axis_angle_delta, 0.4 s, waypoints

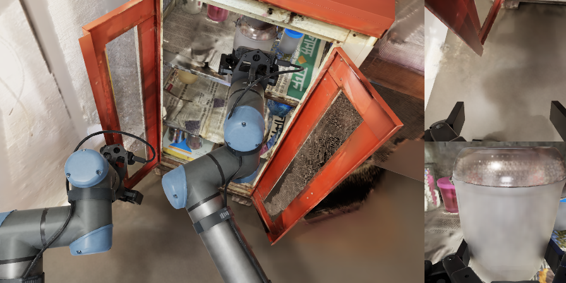R 665 46 705, 96 16 -23, 16 -99 1, 78. L 305 264 394, 24 2 -97, 8 -100 0, 88. Camera 13 10 1254, 55 7 -83, 31 -94 13

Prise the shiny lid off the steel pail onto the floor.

right position: -14.7 2.0 0.5; rotation: 0.26 -0.18 0.95 0.7; gripper: 3.8
left position: 0.0 0.0 0.0
